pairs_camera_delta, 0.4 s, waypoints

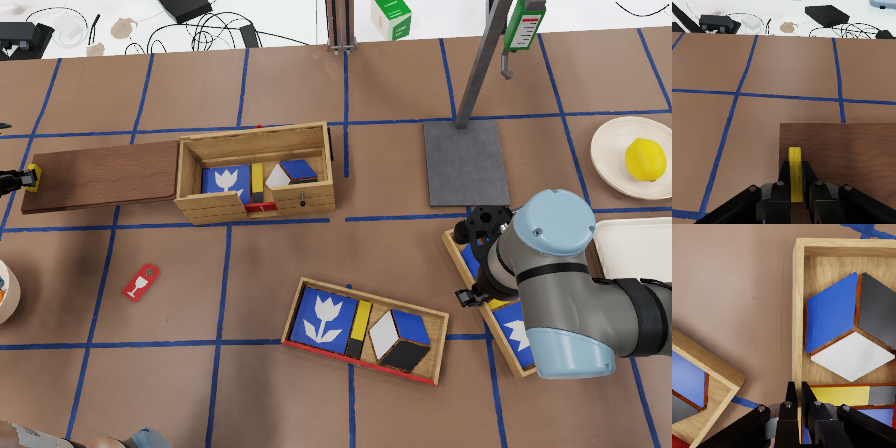R 254 128 751, 4 42 91, 93 -34 11, 7. L -571 -88 800, -3 -26 97, 99 -11 0, 13. Camera 798, -5 -42 -91

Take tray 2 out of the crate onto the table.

R: position x=+0 y=+3 z=+7 rotation rx=+0.2 ry=-0.1 rz=+0.0 grip=-7 | L: position x=+1 y=+0 z=+0 rotation rx=-0.1 ry=+0.2 rz=+0.3 grip=-13
